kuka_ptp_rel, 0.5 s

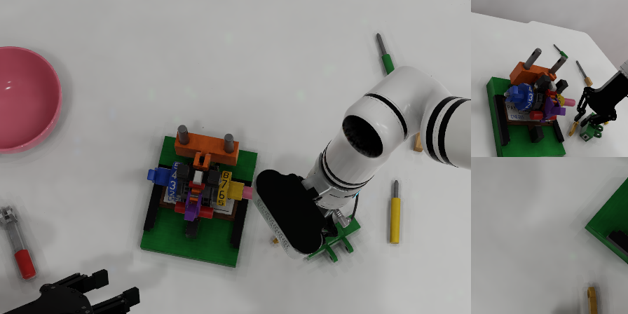R joints 73 94 3 57 -63 43 -79, 319 -93 30, -8 19 -98, 89 45 1, 13. L joints -57 -68 50 -104 95 68 -22, 234 133 173, 36 -77 -53, -48 -64 60, 54. Camera 102 9 1035, 30 -3 -95, -9 -100 0

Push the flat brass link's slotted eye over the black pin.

R: PTP_REL {A1 -1.06, A2 2.01, A3 -0.55, A4 -1.70, A5 -0.65, A6 -1.47, A7 -0.11}
R: GRIP(12.0)
L: GRIP(52.7)
